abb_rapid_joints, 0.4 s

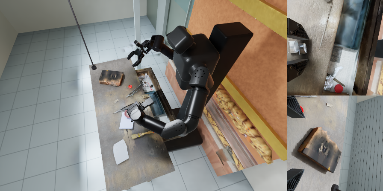R joints 21 -9 -28 -153 9 67 54, 378 -325 161, 78 25 -57, 30 -95 0, 103. L joints -60 51 -79 -94 -8 -29 -85, 323 179 23, -32 -12 -94, -34 94 0, 45. Camera 433 690 1074, -11 -57 -82, -98 19 0
T_ROB_R: MoveAbsJ [20.9,-9.2,-28.5,-153.0,9.4,67.4,53.7], vmax, fine, tool0;
T_ROB_R: g_MoveTo 103.0;
T_ROB_L: MoveAbsJ [-60.0,51.0,-78.5,-94.3,-8.0,-28.7,-84.6], vmax, fine, tool0;
T_ROB_L: g_MoveTo 44.9;

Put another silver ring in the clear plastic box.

T_ROB_L: MoveAbsJ [-61.6,51.0,-80.9,-94.3,-7.7,-28.6,-83.4], vmax, fine, tool0;
T_ROB_L: g_MoveTo 45.0;
